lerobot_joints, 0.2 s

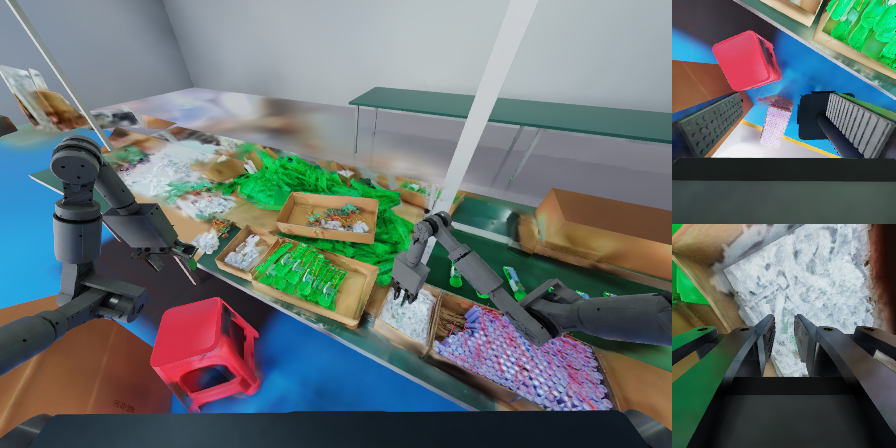R joints -63 90 79 -89 23 107 84, 475 -220 60, 0 -1 -100, -79 -62 0, 21. L joints 37 80 -91 -110 -54 149 -54, 431 417 295, 2 -2 -100, -3 -100 2, 81. Torso joints 154. Base. Camera 56 0 774, 75 0 -66, 0 -100 -1
{"right_j1.pos": -62.5, "right_j2.pos": 90.0, "right_j3.pos": 79.0, "right_j4.pos": -89.4, "right_j5.pos": 23.0, "right_j6.pos": 107.0, "right_j7.pos": 84.4, "right_grip.pos": 26, "left_j1.pos": 37.4, "left_j2.pos": 80.4, "left_j3.pos": -90.8, "left_j4.pos": -110.3, "left_j5.pos": -53.7, "left_j6.pos": 148.6, "left_j7.pos": -54.3, "left_grip.pos": 100, "t1.pos": 154.0, "forward.pos": 0.0, "left.pos": 0.0, "turn_left.pos": 0.0}

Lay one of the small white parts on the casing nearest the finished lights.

{"right_j1.pos": -62.5, "right_j2.pos": 90.9, "right_j3.pos": 79.3, "right_j4.pos": -87.5, "right_j5.pos": 22.1, "right_j6.pos": 105.6, "right_j7.pos": 85.4, "right_grip.pos": 25, "left_j1.pos": 37.4, "left_j2.pos": 80.4, "left_j3.pos": -90.8, "left_j4.pos": -110.3, "left_j5.pos": -53.7, "left_j6.pos": 148.6, "left_j7.pos": -54.3, "left_grip.pos": 100, "t1.pos": 154.0, "forward.pos": 0.0, "left.pos": 0.0, "turn_left.pos": 0.0}
